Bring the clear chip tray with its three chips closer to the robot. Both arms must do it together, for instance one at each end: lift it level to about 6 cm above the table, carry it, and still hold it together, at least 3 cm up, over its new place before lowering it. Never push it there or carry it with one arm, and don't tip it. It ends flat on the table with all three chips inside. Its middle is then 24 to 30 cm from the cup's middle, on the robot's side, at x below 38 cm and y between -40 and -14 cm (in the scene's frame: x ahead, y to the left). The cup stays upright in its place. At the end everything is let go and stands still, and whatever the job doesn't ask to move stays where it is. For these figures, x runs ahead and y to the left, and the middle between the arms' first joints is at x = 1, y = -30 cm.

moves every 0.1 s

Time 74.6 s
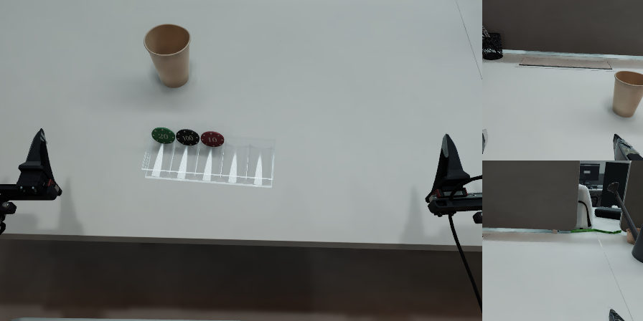C559 R576606325494499600600500506088 L428609328502505600600496498088

R496500501497499502490 L503501501497501499490
R493501502494498505490 L506503502494502497490
R488500504489497508485 L510504503490503496484
R484499505486496511490 L513504503488504495489
R481500506484496511485 L515505504487504495485
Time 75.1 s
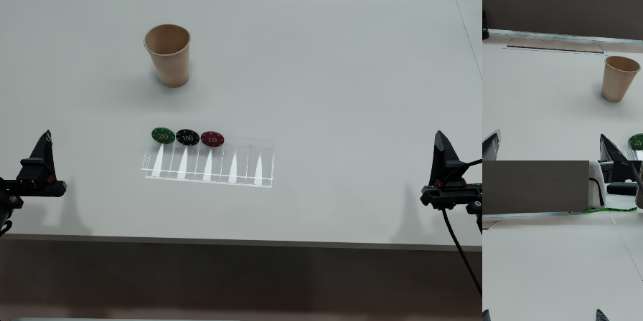C559 R571607327489515598599510510068 L433611329508519598599491494067

R480502506483497511489 L515507504486503495490
R478504507482498509485 L516507504485503495484
R477505508482498508490 L516507505485503496489
R474506508482499507485 L517508505485502497484
R472507508481500506489 L518509504485502497489
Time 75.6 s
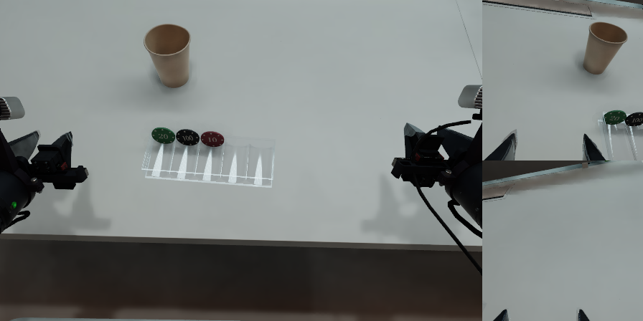C559 R559610331481542589596525509045 L441615331515542590598484491043

R469509508481501504484 L518510504485502498484
R467510507482501502489 L518510504485501499490
R478507504488501501494 L512507503491500500494
R478508503490502500490 L511506502492500500489
R473511503488503499490 L513508502491500501490
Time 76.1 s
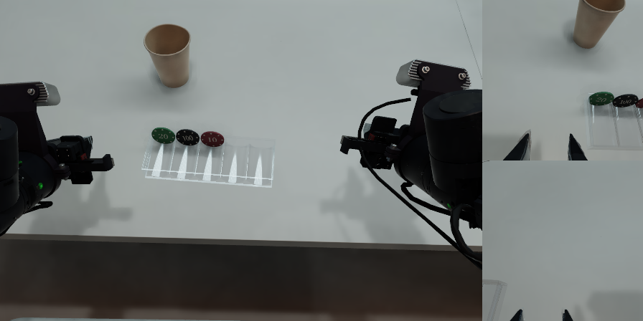C559 R545615333480562576596527503025 L449620333518558579598482491024

R471511502488502498494 L514507502490501501494
R472512500490503497500 L513509502490500501500
R471514499490503496500 L515510502490500502500
R472515499491503496500 L515510501490500502500
R473515497492503495500 L515511501491500503500
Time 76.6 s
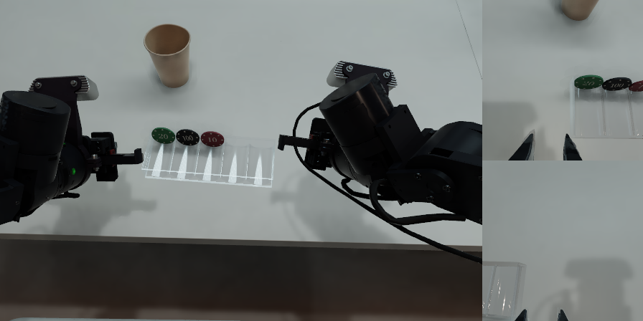C559 R530622333486575564598521497022 L456625333518571568598484492021

R474515496494502494500 L514511501491500503500
R478513495495502495500 L513510500492500503500
R485509497497502496500 L509507500494499503500
R488507497498502496500 L507506499495499503500
R490506497499502496500 L505505499496499502500
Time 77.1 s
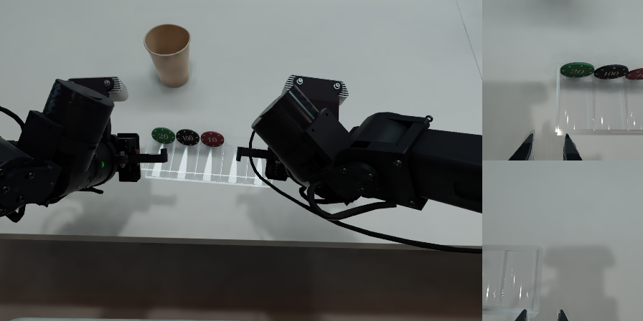C559 R521628331492581559599514495022 L462629333515579560599487493021

R492505497499502497500 L505504499497499502500
R495503498499502498500 L504503500498499502500
R495503499 L503503500498500502500
R496503498500501497500 L503503500498500502500
R495503498500501497500 L503503500
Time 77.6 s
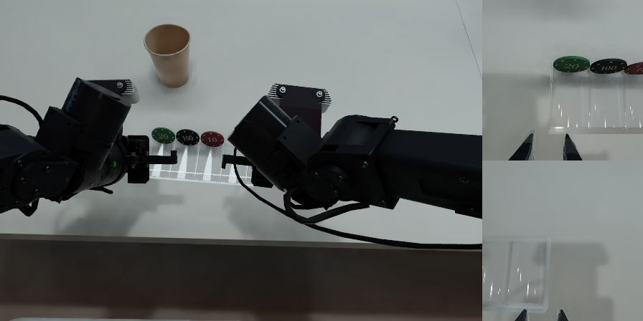C559 R517631330495582557599511494022 L464631333514581556599489492021

R496502499 L503502500498499502500
R498501499 L502501500
hold
R501498501
R501498501
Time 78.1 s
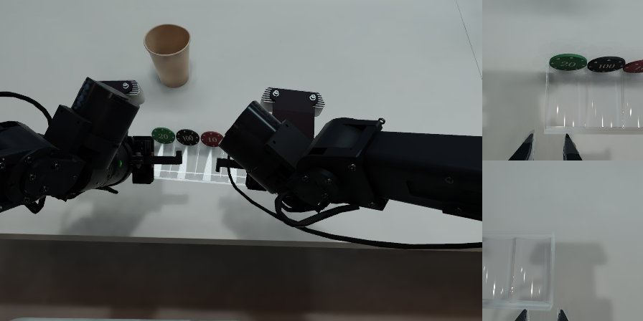C559 R516631330495582557599510494022 L465632333513582555599490493021

R501498501
hold
hold
hold
hold
R498511508499501499500 L500509508499501500500
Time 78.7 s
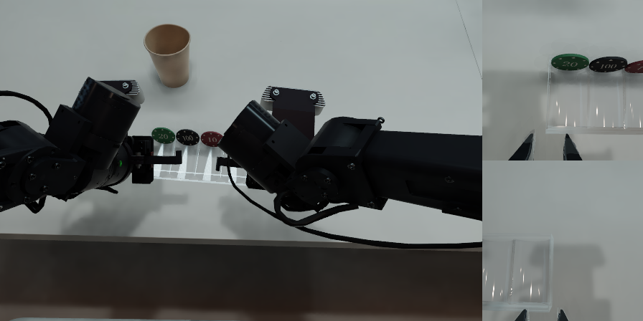C559 R516632330497582557599509493022 L464632333511583555599490494021

R496519515499503499500 L501516515499502499500
R497518514 L502513514500503499500
R498512512 L504511513501503499500
R498510511 L503512512
R499512510 L503512511
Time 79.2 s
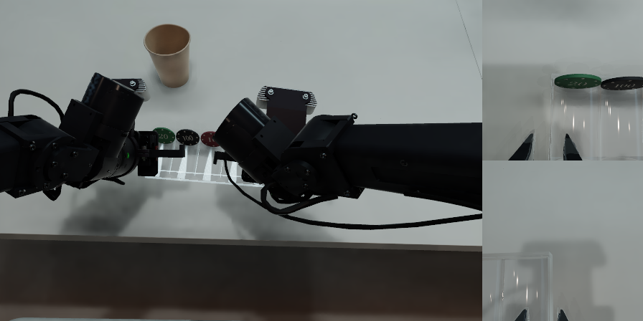C559 R515639336500582557599508489022 L464639339512583554599490493021

R500511508 L503509510
R499509506 L502507508
R499508504 L502505507
R499508503 L503504507
R500507504 L503504507
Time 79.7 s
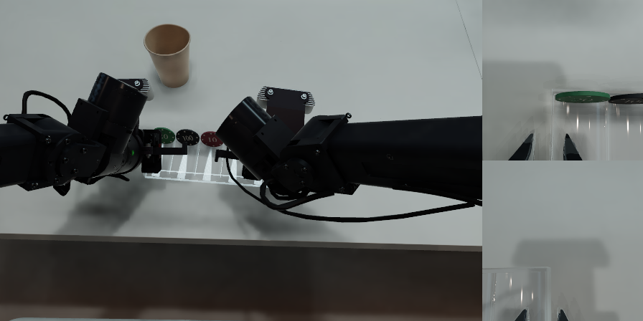C559 R515642339500582557599508489022 L465642343512583554599490493021

R500507503 L503504506
R499505501499499500495 L502502504501501499494
R499504500499499500495 L502500502501501499494
R499502500499499501491 L502500501500501499491
R499501500500499501493 L501501500500501499493
